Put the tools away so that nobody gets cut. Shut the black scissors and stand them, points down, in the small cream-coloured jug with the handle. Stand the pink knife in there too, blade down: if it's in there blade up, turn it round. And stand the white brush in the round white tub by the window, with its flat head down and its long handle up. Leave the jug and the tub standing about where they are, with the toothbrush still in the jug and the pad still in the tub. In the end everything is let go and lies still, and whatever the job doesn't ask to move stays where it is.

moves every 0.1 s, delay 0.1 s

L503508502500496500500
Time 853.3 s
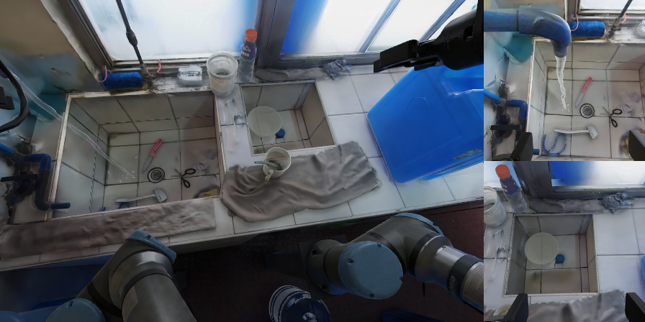C566 R583578339492586550599501514087 L398583307492588547598499519088

L506516505500492500500
L513535511500483500500
L517547515500476500500
L521561519499470500500
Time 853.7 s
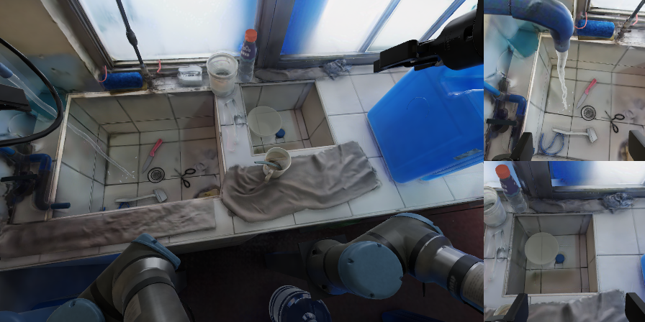C566 R583578339492586550599501514087 L401591310485588545595499533088

L521565520499467499500
L520570523499466499500
L519571523499465499500
L517572525498466498500
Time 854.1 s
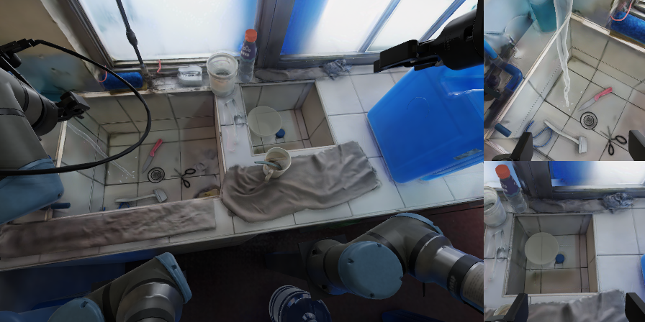C566 R583578339492586550599501514087 L408615318469589535573499568088

L515572525498466497500
L512572526498466497500
L511572527498466497500
L509570529498467496500
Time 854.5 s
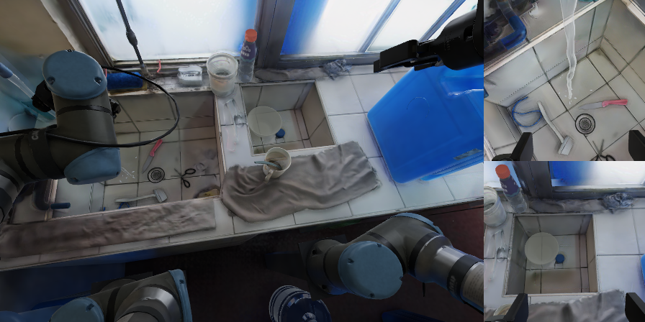C566 R583579339492586550599501514087 L413642327461591517537499593088

L508571529499467495500
L505571530500468495460
L504571530500468495460
L502570531501468494460
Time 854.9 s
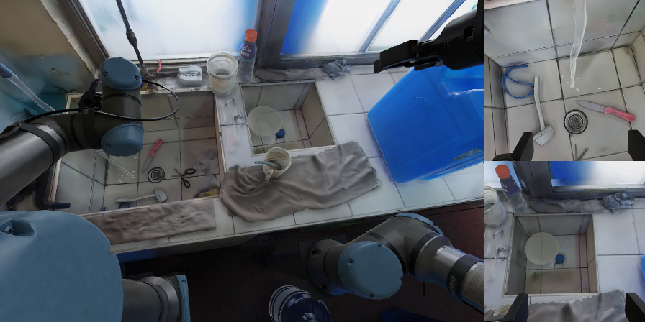C566 R583579339492586550599501514087 L415668337463593499496499600079

L501570531501468493473
L499571532502468493488
L497571533502469494500
L496571534504469494500
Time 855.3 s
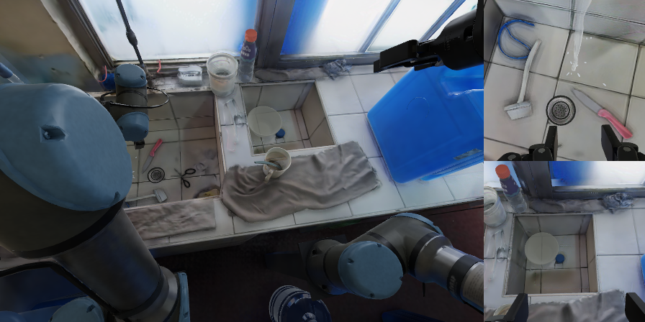C566 R583579339492586550599501514087 L416693349474596488457500590045

L495570534504469494500
L494570534505470494500
L492569534505470494500
L492566533506472495500
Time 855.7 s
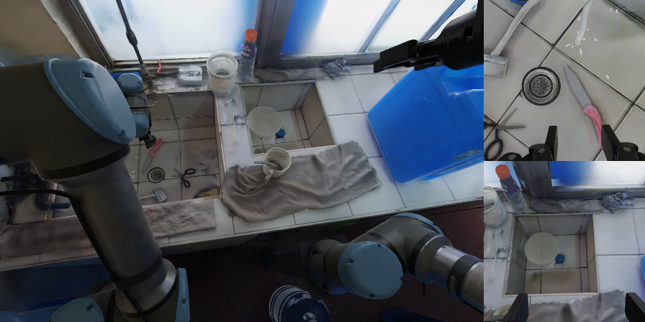C566 R583579339492586550599501514087 L414719361486598485426500567045

L492562531506473496500
L494547523505480497500
L495533516504486498500
L498515508502494499500
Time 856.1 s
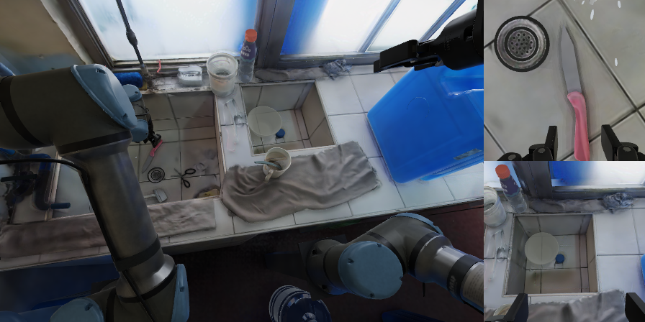C566 R583579339492586550599501514087 L411739371495599489409500542045

L499507504
hold
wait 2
L500509500501499499500
L500518500
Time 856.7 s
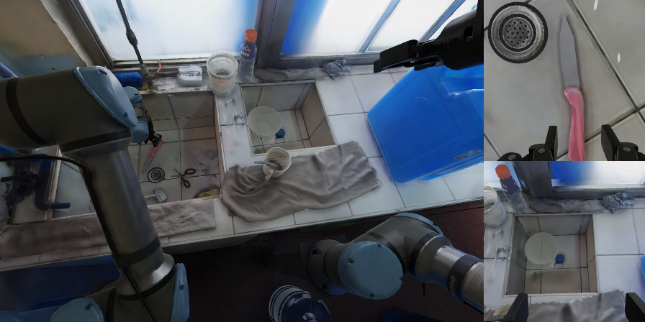C566 R583579339492586550599501514087 L410742373496599491408500538045

L499529501502499499500
L499533501502499499500
L499528501
L500521500
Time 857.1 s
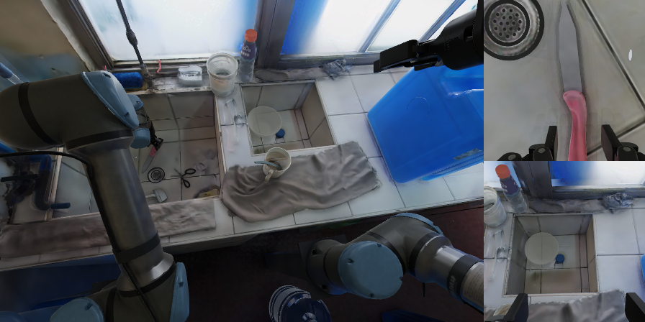C566 R583579339492586550599501514087 L410752373498600493407500537045

L500510501
L500505500
hold
hold
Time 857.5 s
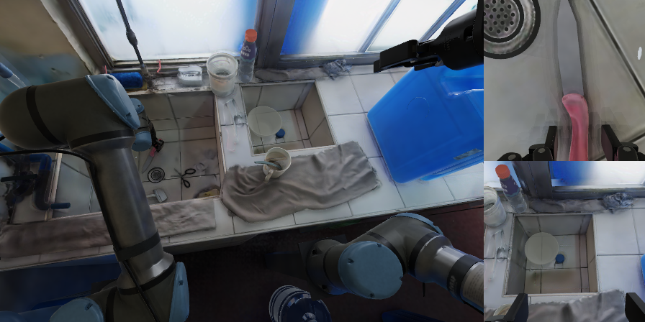C566 R583579339492586550599501514087 L410756373498600493407501537045

hold
L500501500
L500502500
L500503500
L500502501
L500502501
hold
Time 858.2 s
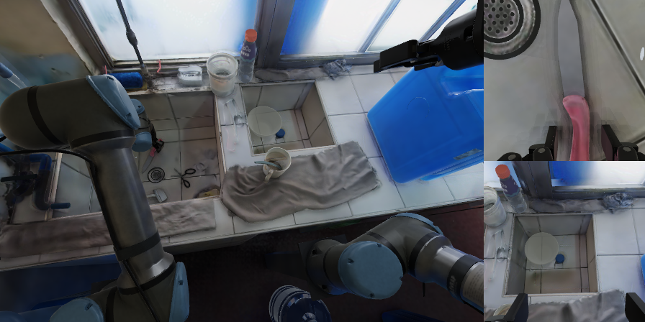C566 R583579339492586550599501514087 L410757373498600493407501537045

L500502501
hold
L500502501
hold
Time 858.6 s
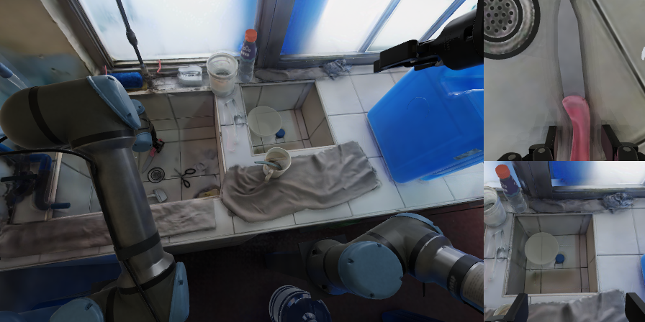C566 R583579339492586550599501514087 L410757373498600493407501537045

L500502501
L500500500
hold
L500499499
L500498499
L500497499
L500496500
L500496502
L500497502
